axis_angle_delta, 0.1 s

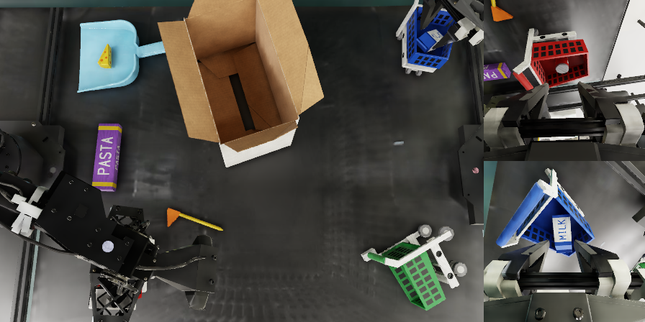R 242 -313 121, -12 10 -99, -87 -49 6, 37. L -172 213 158, -8 33 -94, -99 4 10, 42. Camera -165 8 802, 24 3 -97, 1 -100 -3

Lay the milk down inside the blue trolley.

right position: -0.5 -0.2 -1.1; rotation: -0.42 0.90 0.11 1.2; gripper: 3.8
left position: 0.0 0.0 0.0; rotation: 0.71 0.38 -0.59 0.1; gripper: 4.3
